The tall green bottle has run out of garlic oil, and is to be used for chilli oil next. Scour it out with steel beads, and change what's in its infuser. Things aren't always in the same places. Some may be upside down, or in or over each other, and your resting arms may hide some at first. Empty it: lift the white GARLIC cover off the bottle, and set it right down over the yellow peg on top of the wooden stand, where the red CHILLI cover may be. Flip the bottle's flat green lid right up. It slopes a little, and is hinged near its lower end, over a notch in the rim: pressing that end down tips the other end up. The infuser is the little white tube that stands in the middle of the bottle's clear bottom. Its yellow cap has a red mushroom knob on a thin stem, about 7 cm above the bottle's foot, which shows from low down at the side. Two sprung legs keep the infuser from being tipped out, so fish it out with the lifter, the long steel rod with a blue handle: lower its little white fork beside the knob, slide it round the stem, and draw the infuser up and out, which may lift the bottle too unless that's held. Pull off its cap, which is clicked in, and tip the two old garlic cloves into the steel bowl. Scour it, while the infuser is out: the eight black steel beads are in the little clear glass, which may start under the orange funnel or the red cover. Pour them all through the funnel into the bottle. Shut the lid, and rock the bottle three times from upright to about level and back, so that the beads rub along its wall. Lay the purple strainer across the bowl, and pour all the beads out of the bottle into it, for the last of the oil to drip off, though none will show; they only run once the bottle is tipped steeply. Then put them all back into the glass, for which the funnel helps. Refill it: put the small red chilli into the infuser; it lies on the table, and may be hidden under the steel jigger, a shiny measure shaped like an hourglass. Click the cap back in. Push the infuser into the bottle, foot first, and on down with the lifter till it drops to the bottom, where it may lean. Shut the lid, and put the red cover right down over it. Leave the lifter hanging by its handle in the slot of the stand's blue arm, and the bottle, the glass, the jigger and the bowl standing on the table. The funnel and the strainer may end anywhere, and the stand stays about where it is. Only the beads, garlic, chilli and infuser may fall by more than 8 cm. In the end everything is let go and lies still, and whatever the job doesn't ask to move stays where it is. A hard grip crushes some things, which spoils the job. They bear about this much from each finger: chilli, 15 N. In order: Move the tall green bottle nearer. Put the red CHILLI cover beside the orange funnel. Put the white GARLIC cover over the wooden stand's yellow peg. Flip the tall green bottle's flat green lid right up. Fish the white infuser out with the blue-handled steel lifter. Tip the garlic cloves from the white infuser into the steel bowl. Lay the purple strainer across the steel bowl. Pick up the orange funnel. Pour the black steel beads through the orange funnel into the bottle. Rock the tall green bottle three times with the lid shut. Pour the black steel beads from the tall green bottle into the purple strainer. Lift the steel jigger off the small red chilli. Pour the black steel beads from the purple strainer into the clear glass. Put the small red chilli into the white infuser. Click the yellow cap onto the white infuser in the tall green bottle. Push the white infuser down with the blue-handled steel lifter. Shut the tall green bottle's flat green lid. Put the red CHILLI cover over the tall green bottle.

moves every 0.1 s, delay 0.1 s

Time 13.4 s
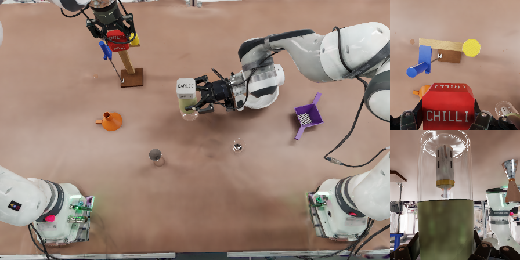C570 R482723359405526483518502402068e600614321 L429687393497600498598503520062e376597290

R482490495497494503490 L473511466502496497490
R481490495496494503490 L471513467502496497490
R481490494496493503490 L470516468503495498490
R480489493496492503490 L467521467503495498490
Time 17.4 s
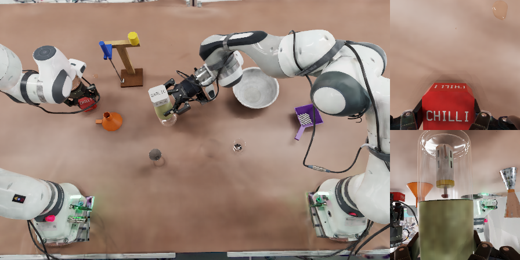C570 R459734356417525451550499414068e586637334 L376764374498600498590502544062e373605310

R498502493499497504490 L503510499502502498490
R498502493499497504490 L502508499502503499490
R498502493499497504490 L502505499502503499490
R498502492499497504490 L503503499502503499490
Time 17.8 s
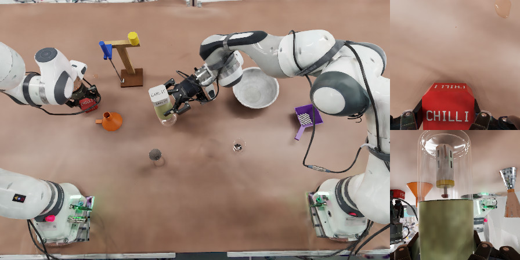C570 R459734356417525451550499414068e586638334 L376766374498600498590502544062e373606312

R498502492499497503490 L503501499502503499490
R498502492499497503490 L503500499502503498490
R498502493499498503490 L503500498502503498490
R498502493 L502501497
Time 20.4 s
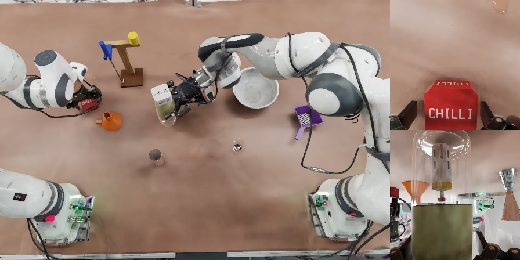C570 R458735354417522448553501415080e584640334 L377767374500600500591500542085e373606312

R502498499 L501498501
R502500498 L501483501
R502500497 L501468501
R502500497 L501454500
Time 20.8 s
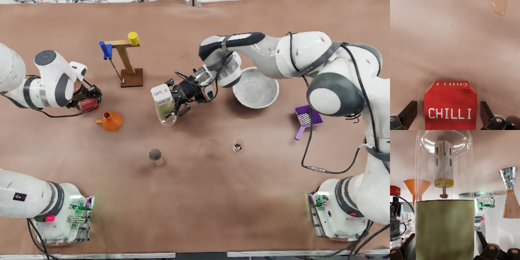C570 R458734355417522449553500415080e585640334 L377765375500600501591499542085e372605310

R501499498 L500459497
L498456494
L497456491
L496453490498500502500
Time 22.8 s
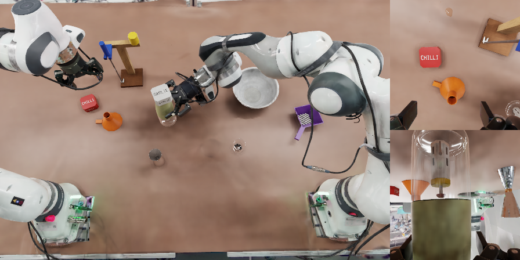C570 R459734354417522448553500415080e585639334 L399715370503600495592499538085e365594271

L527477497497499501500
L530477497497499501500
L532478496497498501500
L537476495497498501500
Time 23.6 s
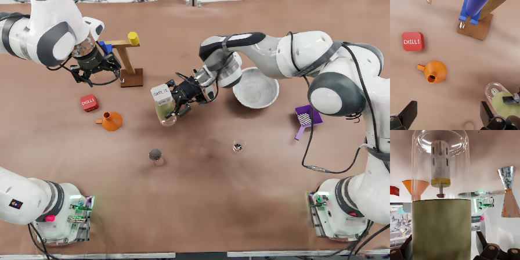C570 R459734354417522449553500415080e585639334 L419703366504600493593498537085e367594270

L532487499497498501500
L534489500496498502500
L537492500496499502500
L543491500495499502500
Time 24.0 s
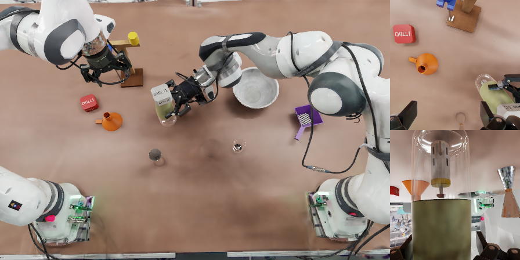C570 R459734354417522449553500415080e585639334 L429698364505600493593498537085e368594270

L536494502496499502500
L538495502496498502500
L540496502496498502500
L545496500495498502500
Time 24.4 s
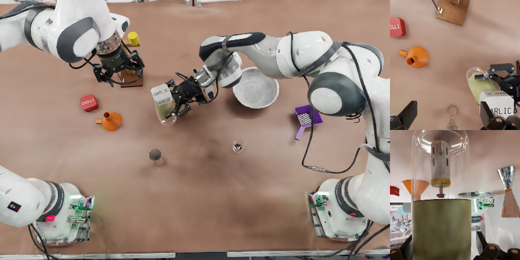C570 R459734354417522449553500415080e585639334 L440696362506599492593498536085e371595273

L536497501496498502500
L538499501496499502500
L539501502496498502500
L540502501496498502500
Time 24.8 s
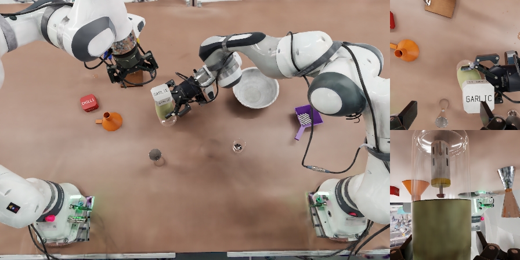C570 R459734354417522449553500415080e585639334 L451694360506599490593498536085e374595277

L536502502496498502500
L526510503496498502500
L516516504496498502500
L509520505497498502500
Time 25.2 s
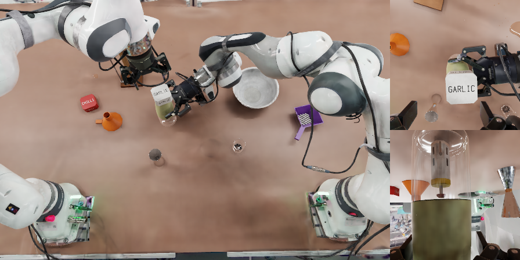C570 R459734354417522449553500415080e585639334 L460695358506599489594498535085e377596281

L507519506498498502500
L507517506
L506515506
L506514506
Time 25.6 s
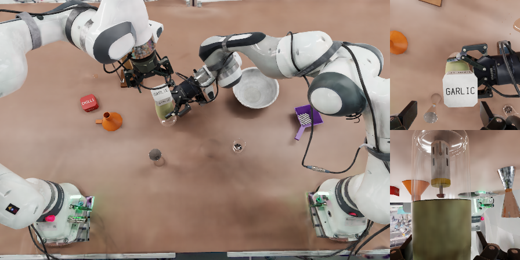C570 R459734354417522449553500415080e585639334 L461699358505599487594499535085e379596283

L505515505
L504516505
L504516504
L503513505
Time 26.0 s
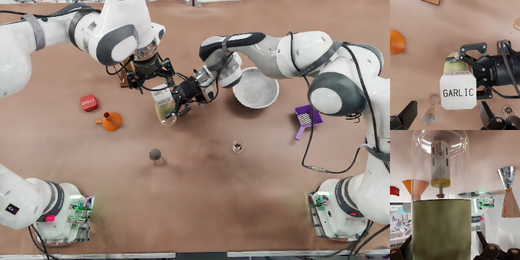C570 R459734354417522449553500415080e585639334 L462701358506599487594499535085e379596284

L502510505
L502508506
L502508506
L502507506
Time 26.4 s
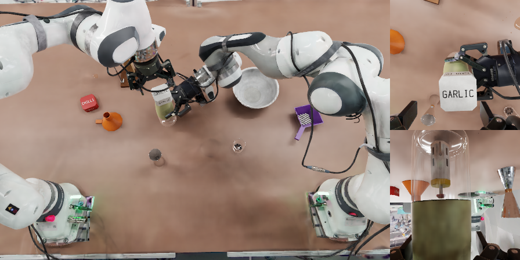C570 R459734354417522449553500415080e585639334 L462702358506599487594499535085e380597285

L501507505
L501505505
L500502504
L500499504
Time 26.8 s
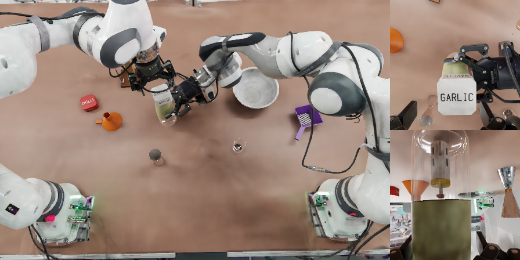C570 R459734354417522449553500415080e585639334 L462705358505599486593500537085e380597286

L500497504
L499497504
L498498503
L498500501
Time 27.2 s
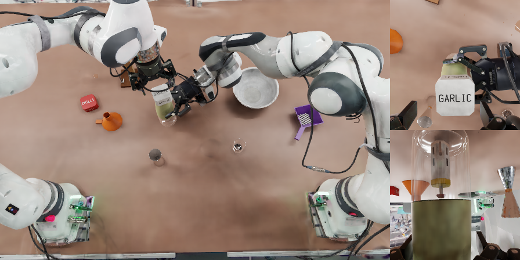C570 R459734354417522449553500415080e585639334 L463704359505599487593500537085e380597286

L498500500
hold
hold
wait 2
L504507499499499500500
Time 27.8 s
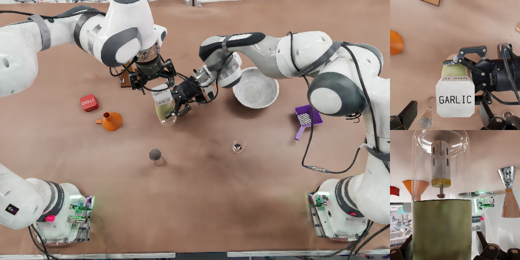C570 R459734354417522449553500415080e585639334 L462704359505599487593500537085e381597287

L508513500499497500500
L508514500
L508517501
L507516501
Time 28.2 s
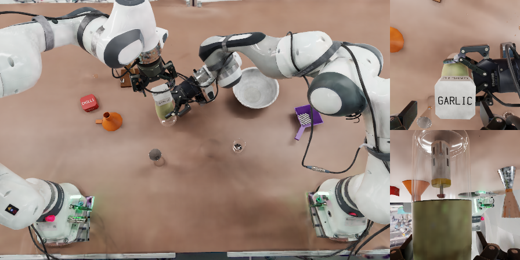C570 R459734354417522449553500415080e585639334 L463707358504599485592502539085e382598288

L506515501
L504513501
L503512500
L502509500
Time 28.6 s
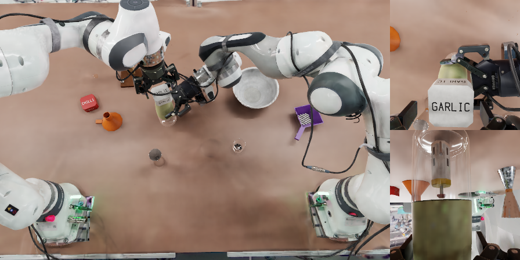C570 R459734354417522449553500415080e585639334 L464711359504599485592502539085e383598290

L501509500
L501510499
L500510499
L500509498
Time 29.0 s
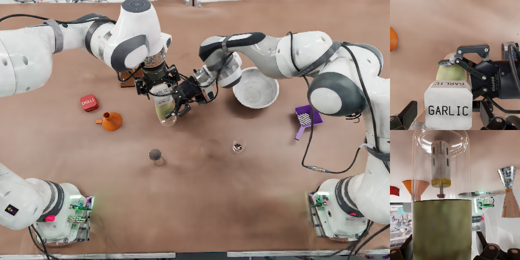C570 R459734354417522449553500415080e585639334 L465713359504599485592502539085e384599291

L499507498
L499505499
L499504499
L498504499
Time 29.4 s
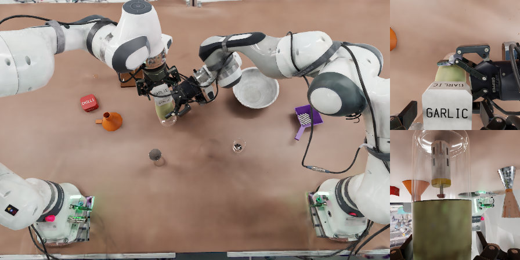C570 R459734354417522449553500415080e585639334 L465714359504599485592502539085e384599292

L498503498
L498501497
L498498497
L498496498
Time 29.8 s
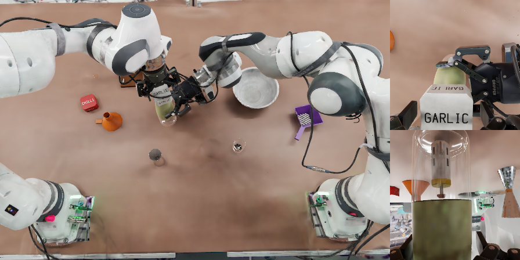C570 R459734354417522449553500415080e585639334 L465716359505599486592501539085e384599292

L498496498
L498496499
L498498499
hold
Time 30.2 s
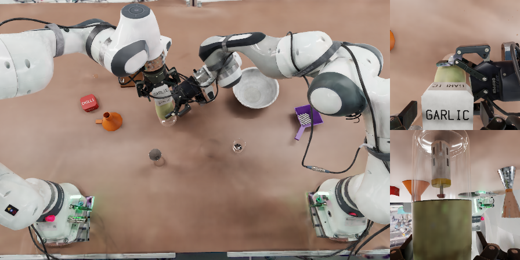C570 R459734354417522449553500415080e585639334 L465714358505599487592501539085e384599291

hold
hold
hold
hold
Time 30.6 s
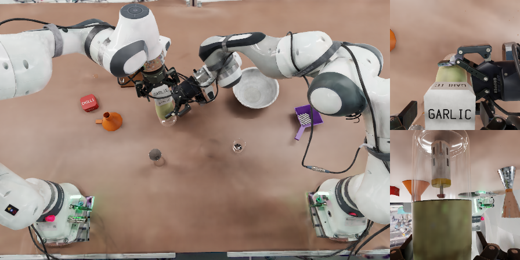C570 R459734354417522449553500415080e585639334 L465714358505599487592501539085e383598290

hold
hold
R501500500500500500460 L501500501499500500460
R501500500500500500460 L501500501499500500460
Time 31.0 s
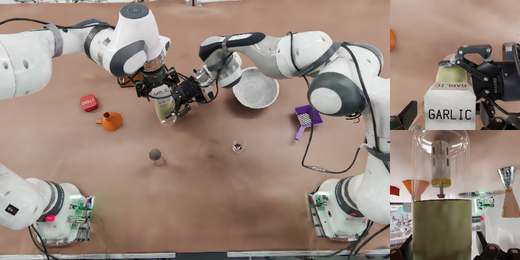C570 R459734354417522449553500415079e585639334 L465714358505599487592501539085e383598290

R501500500500500500460 L501500501499500500460
R501501499500500500460 L502500500499500500460
R501501499500500500460 L502500500499500500460
R501501499500500500460 L502500500499500500460
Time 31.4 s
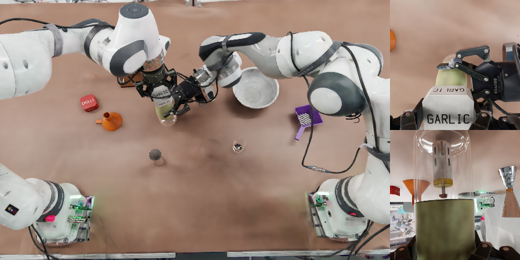C570 R458734354417522449553500415068e585639334 L464714358505599487592501539062e383598290

L502500500499500500460
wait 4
L501485502
L500471504
L500457506
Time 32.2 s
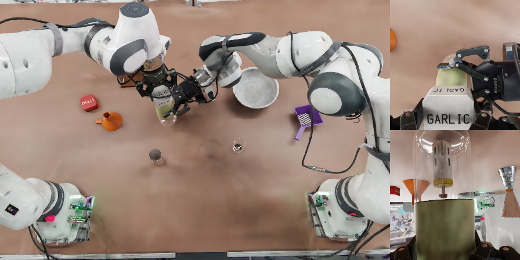C570 R458734354417522449553500415068e585639334 L465712359504599486592502539062e383598290

L498461506
L495457507502501499490
L492455508
L490451510
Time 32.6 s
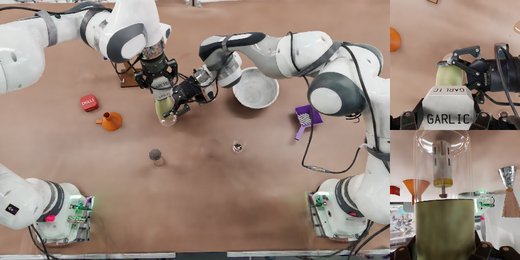C570 R458734354417522449553500415068e585639334 L465701361505599485592501539062e382598289

L490460508502502500490
L485466518503504500490
L481472526504507501490
L476474535505509501490
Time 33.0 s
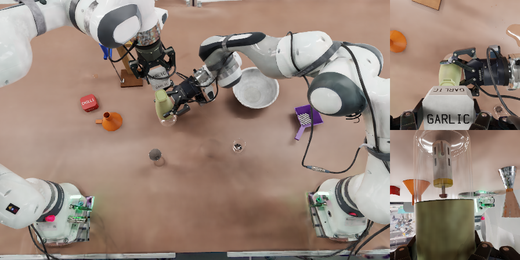C570 R458734354417522449552500415068e585639334 L464690365505599486592500538062e381597288

L479480531504508501490
L479484535504508501490
L478488538504508502490
L477490544504509502490
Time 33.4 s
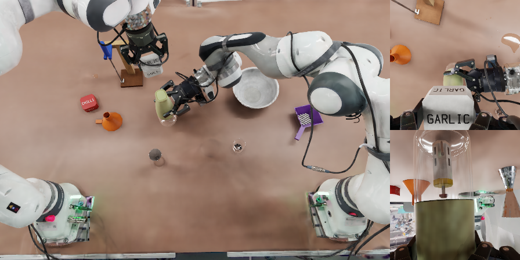C570 R459734354417522449552500415068e585639334 L458685373505599489594499533062e380598289

L482493537503507502490
L482495540503507502490
L481497542503508502490
L478497546504509502490
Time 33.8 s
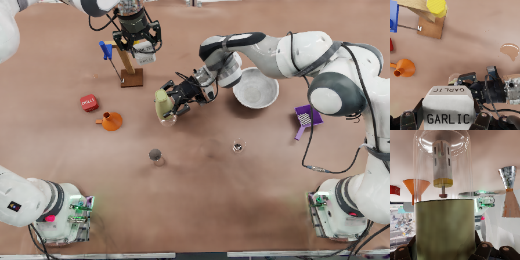C570 R459734354417522449552500415068e585639334 L453683384504600491596499528062e381599294

L481497539503507502490
L480499540503507502490
L480500542504508502490
L478501546504509502490
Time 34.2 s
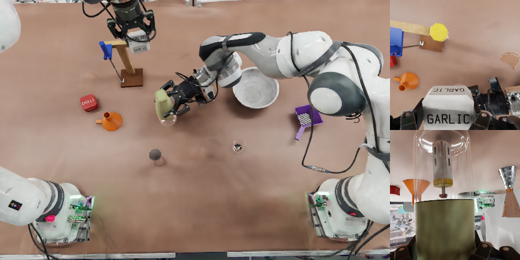C570 R459734354417522449552500415068e585639334 L447683395503600493597499524062e381601299

L481501538503507502490
L481505540504508502490
L481509540504509503490
L481510541505510503490
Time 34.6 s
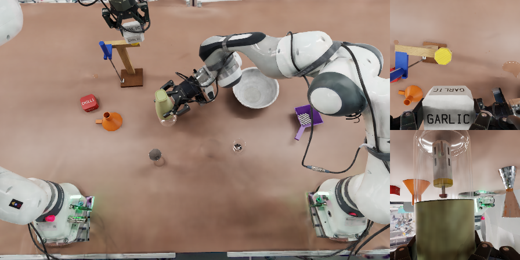C570 R459734354417522449552500415068e585639334 L441684405502600495598499518062e382603304

L483509539505509502490
L488513531505507502490
L492515524504506501490
L495516517504505501490
